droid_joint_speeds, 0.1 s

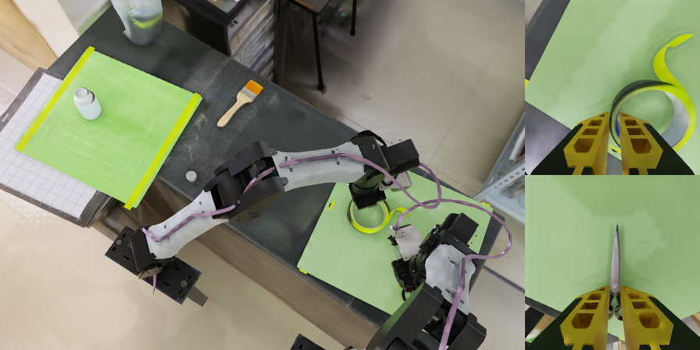R joints -9 99 52 -43 0 -57, 271 -274 18, 1 0 -100, 75 -66 1, 13. L joints -40 138 115 -55 2 4, 387 -106 29, 13 -15 -98, -71 -71 1, 11. Camera -19 -69 1009, 31 18 -93, 51 -86 0

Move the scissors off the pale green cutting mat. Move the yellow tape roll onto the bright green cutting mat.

[0.00, 0.00, 0.00, 0.00, 0.00, 0.00, 0.90, 0.17, -0.36, -0.47, 0.18, 0.00, 0.00, 0.93]
